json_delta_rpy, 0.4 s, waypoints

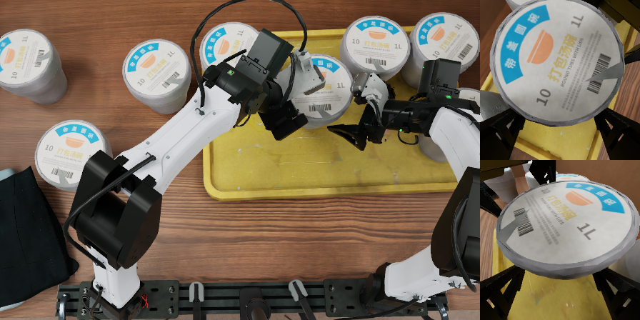R 367 -190 130, 36 77 -53, 90 -43 -2, 94. L 371 -78 151, 25 -50 -83, -91 -42 -2, 94. Camera 19 16 897, 30 1 -95, -1 -100 -1

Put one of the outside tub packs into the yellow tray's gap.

{"right": {"position": {"x": 0.1, "y": 10.0, "z": 0.0}, "rotation": {"roll": 5.4, "pitch": -0.9, "yaw": 2.9}}, "left": {"position": {"x": -4.3, "y": -24.0, "z": 0.0}, "rotation": {"roll": -1.8, "pitch": -1.0, "yaw": -3.7}}}
